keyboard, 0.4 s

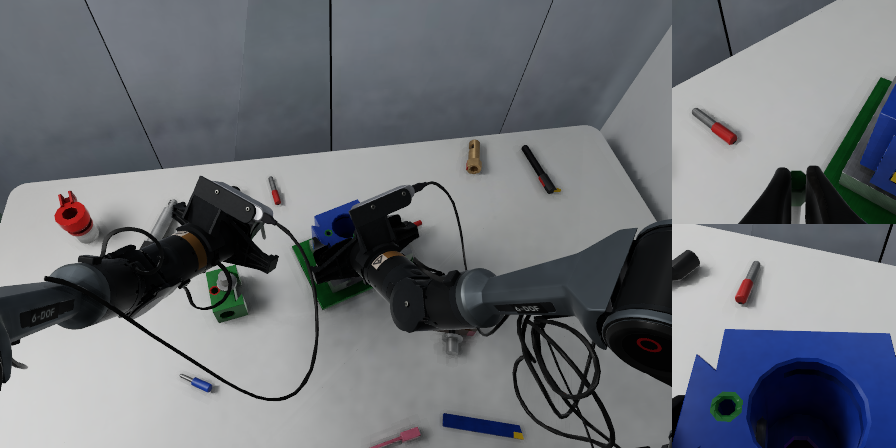R 14 605 386, -39 52 76, 89 0 46, 87. L -117 561 381, 45 52 72, 85 1 -53, 9. Camera 710, 0 83 55, 100 0 0

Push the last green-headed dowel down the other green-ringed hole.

R> x41 L> x9
